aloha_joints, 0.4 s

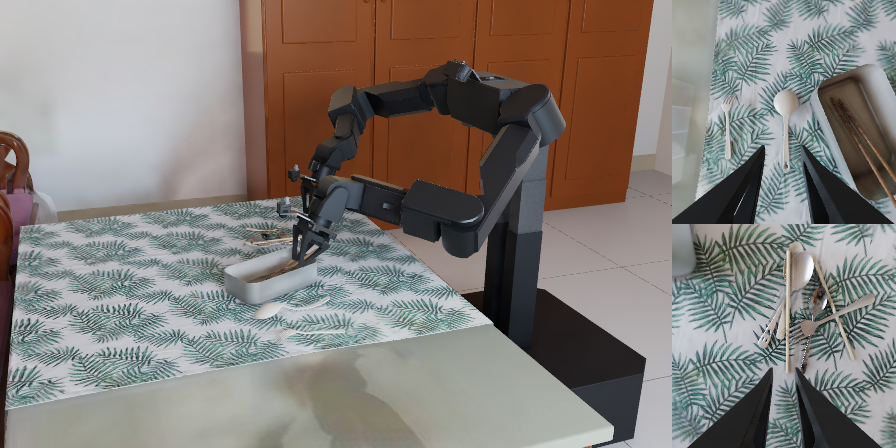R joints -63 55 90 -117 -79 -50 49, 411 -240 83, 38 8 -92, 23 -97 1, 24. L joints 56 -29 -63 87 48 51 -74, 573 183 127, 50 5 -87, 3 -100 -4, 40. Camera 1042 1681 782, -33 -88 -34, -94 35 0
[0.986, -0.500, -1.096, 1.522, 0.843, 0.883, -1.289, 0.40, -1.097, 0.954, 1.565, -2.049, -1.383, -0.874, 0.856, 0.24]

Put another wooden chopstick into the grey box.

[0.986, -0.500, -1.096, 1.522, 0.843, 0.883, -1.289, 0.41, -1.062, 0.975, 1.560, -2.034, -1.387, -0.840, 0.815, 0.25]
